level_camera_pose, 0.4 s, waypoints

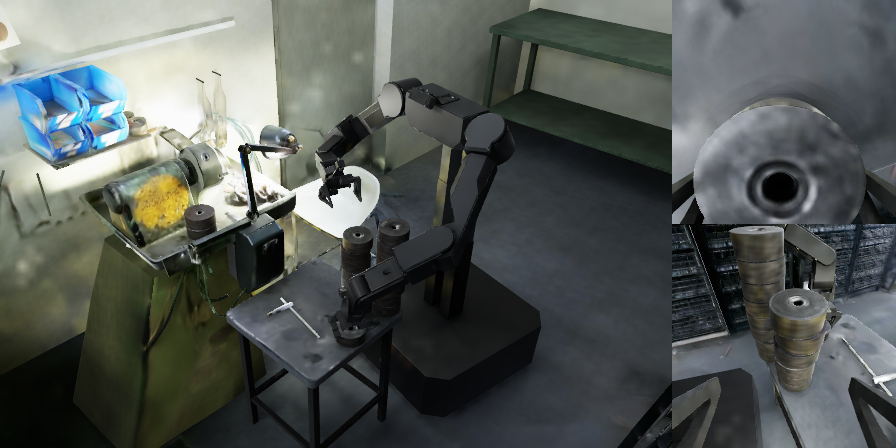R 33 1063 1687, 34 33 -88, -93 1 -36, 100. L 48 1309 1319, -8 97 21, 93 0 37, 100. Camera 1332, 0 56 83, 100 0 0
R508766672534533412407501464100 L512827580492597521593500537100

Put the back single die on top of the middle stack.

L511827581491597523593500537100
